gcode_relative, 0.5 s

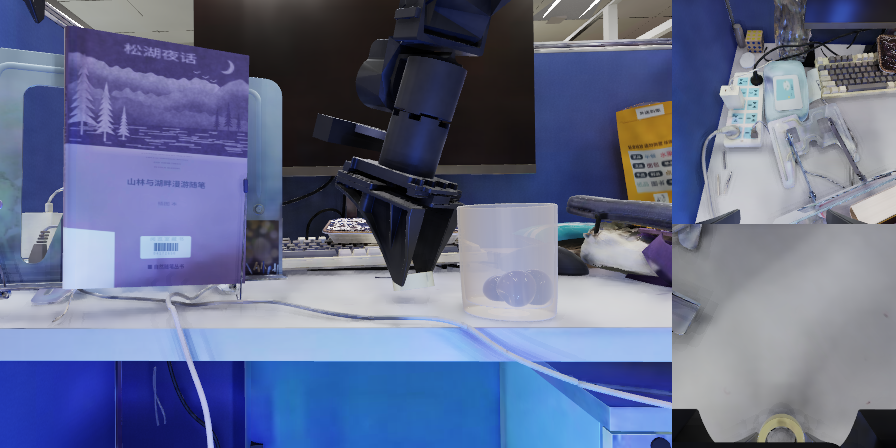R 383 -71 30, 25 26 -93, 72 -69 0, 38. L 330 306 271, 75 1 -67, 1 -100 0, 74. Camera -40 -5 73, 100 2 1, 2 -100 -1

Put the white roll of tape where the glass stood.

T1 G91 G1 X-0.1 Y-0.5 Z0.2 A0.0 B-0.3 C-0.4 S52.6
T2 G91 G1 X0.0 Y0.0 Z0.0 A0.0 B0.0 C0.0 S73.8
